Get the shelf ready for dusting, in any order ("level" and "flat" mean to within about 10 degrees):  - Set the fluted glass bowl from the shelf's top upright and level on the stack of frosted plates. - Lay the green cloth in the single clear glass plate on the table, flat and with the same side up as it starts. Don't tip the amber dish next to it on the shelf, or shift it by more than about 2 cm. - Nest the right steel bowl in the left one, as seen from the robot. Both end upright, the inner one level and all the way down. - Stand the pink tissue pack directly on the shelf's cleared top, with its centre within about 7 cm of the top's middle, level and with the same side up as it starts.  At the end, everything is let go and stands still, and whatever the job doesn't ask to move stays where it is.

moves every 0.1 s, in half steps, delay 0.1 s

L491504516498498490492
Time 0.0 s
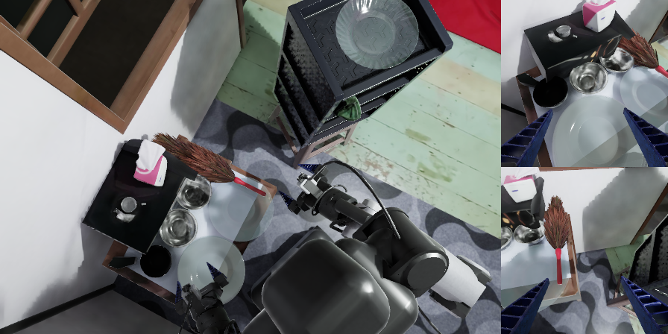C581 R532794290434557549559498581104e628732217 L458796215455559567583500555103e525734119

L482510531495498481492
L467510562497492471479
L461518575496486463484
L465522587499478456475e397592593
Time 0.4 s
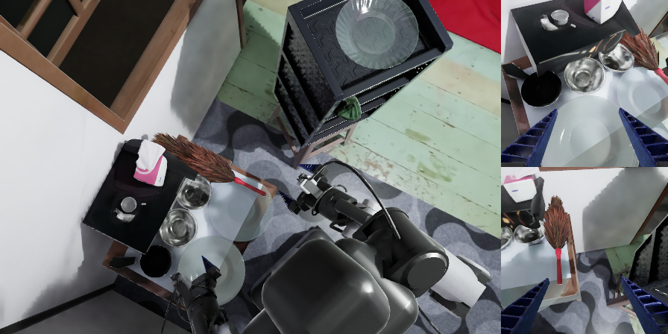C581 R532794290434557549559498581104e628732217 L454800223464569563580487559086e517744127

L473530588501470452483e398570595
L484532582504466456479
L495534576507462457487
L505536565509458460484e487522571
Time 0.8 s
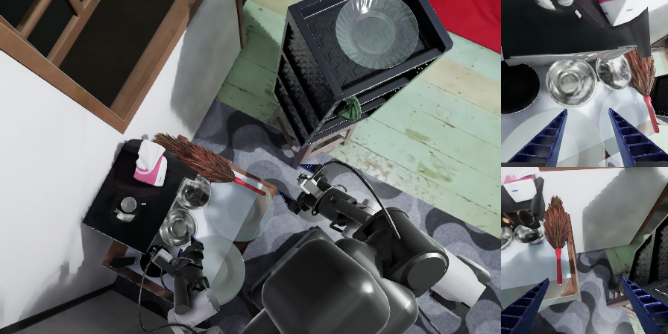C581 R532794290434557549559498581104e628732217 L450806239475578558556463574058e502758146

L507536560510454463490e491514557
L517536557511456465487
L523536553511454465492
L523536547510450467490
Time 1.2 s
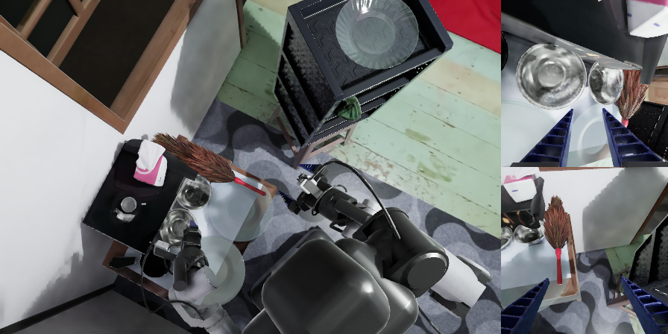C581 R532794290434557549559498581104e628732217 L452814251478580556516447583041e503762159

L528536547511452470494e487502514
L529532543510460476492e486502507
L525528533506466481495
L520520524506476487500
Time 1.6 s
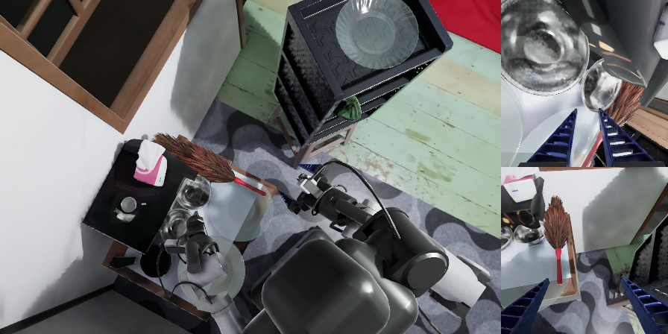C581 R532794290434557549559498581104e628732217 L457820260475581554476441577031e503762163

L516512518504484491500e492500503
L508508508502492496500e489500500
L501502503
hold
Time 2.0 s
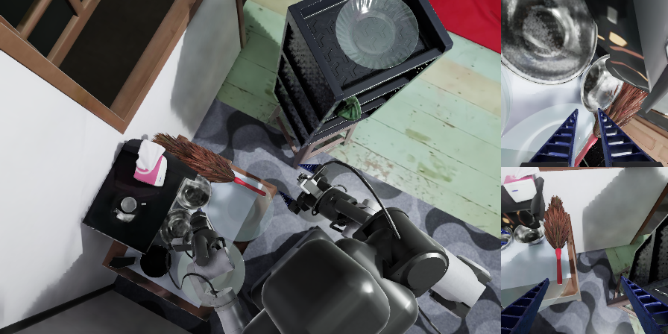C581 R532794290434557549559498581104e628732217 L459822262474581553465441573030e502762164

hold
hold
L497516507
L491532516
L487546525e453502517
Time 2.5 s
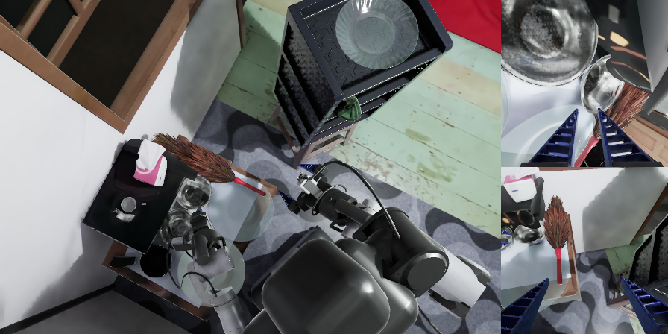C581 R532794290434557549559498581104e628732217 L458824263474581553466441573030e501762165

L485550529e444500519
L488544523
L492532518
L495516511
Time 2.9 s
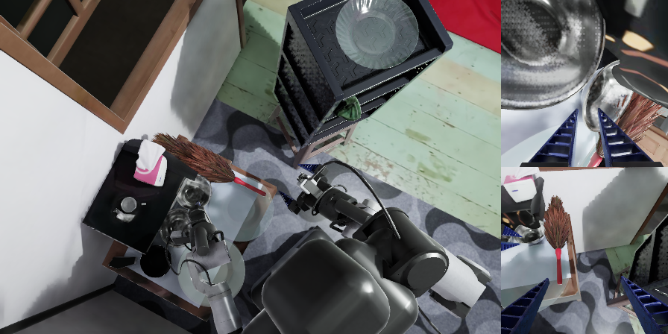C581 R532794290434557549559498581104e628732217 L456833268474581553466441573030e494762168

L498504506e481498503
Le484498497
hold
L503500503
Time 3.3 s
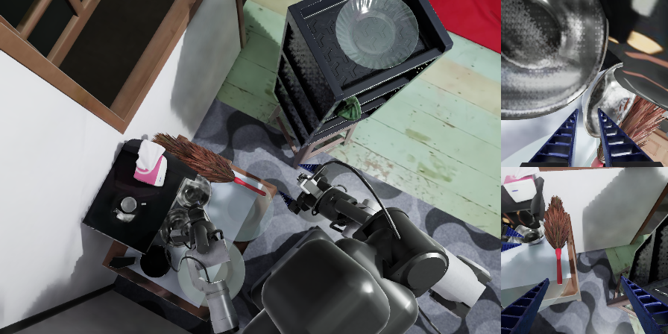C581 R532794290434557549559498581104e628732217 L455835269474581553465441573030e492762169

hold
hold
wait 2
L499498502500500500470
L499500502501500498470
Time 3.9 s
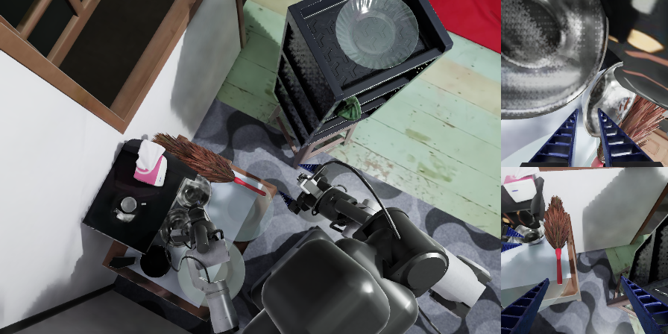C581 R532794290434557549559498581104e628732217 L455835269474581553466441573024e491762169

L500500500501500498483e470496494
Le463494490
L513486495
L529472489
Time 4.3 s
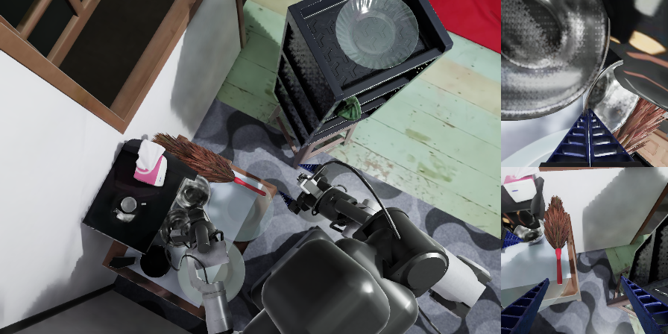C581 R532794290434557549559498581104e628732217 L455834269475581553465441573003e487761168

L541456481498500499497
L546446479496500498497e489496469
L531444474496500498497e470492468
L511452465494504499497
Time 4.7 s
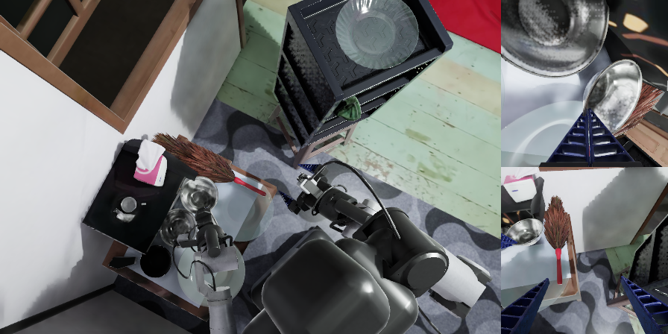C581 R532794290434557549559498581104e628732217 L463826264475583551464444574003e488761162

L486470442
L467486420
L449498402
L449496402
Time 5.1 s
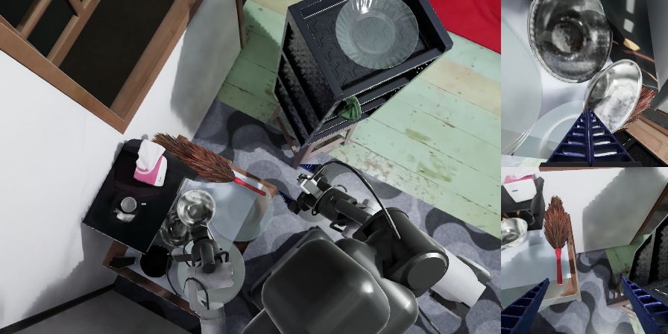C581 R532794290434557549559498581104e628732217 L460821251477584549464445576003e483758151

L446504413
L449512430
L451524462
L453538482e489498504
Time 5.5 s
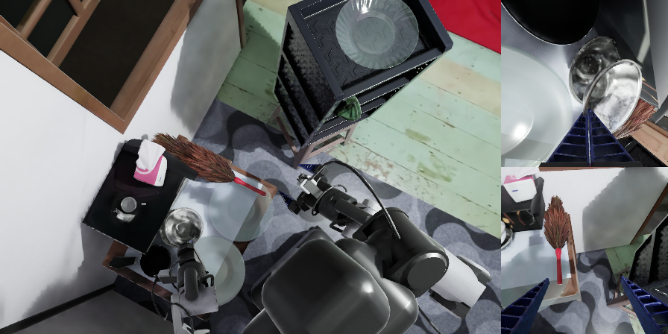C581 R532794290434557549559498581104e628732217 L450823236477584550464445575003e479752138

L464534502e492508518
L468526508
L483512508
L495502502
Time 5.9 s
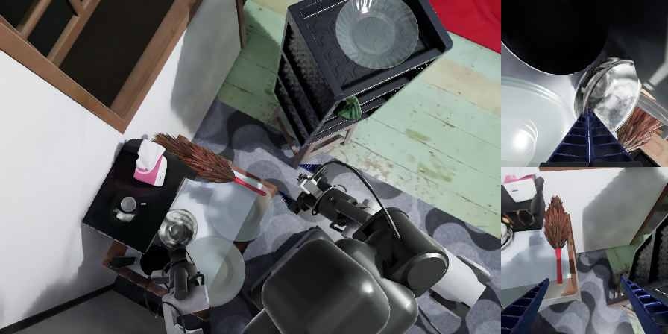C581 R532794290434557549559498581104e628732217 L443829236476584549464445576003e477752139

hold
hold
R515496511501506503500 L499500502500500500518
R530492522503510503500 L499500502500500500518
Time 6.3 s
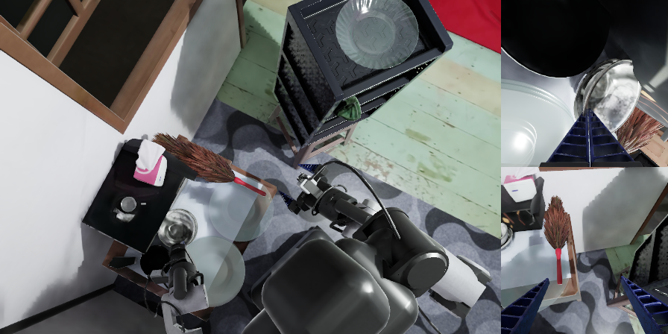C581 R533794290434557549559499581104e628731217 L443829236476584549464445576005e476752139

R558490538505518504500 L499500502500500500514
R574486551506522507500 L500500500
R593484562508528506500 L505482489
R603482569510530507500 L512462477
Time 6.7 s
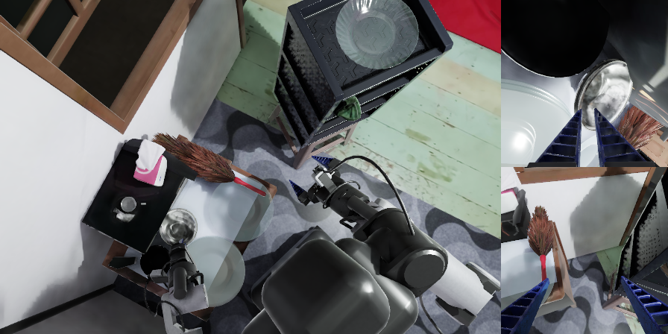C581 R542791297438552558568499574104e630727214 L443829236476584549464445576020e476752140

R611480572512532507500 L512438472500506504500
R612480572513532506500 L513422475502512510500
R610478569514530504500 L502424496505522519512
R608478568514530504500 L496436514505532524512
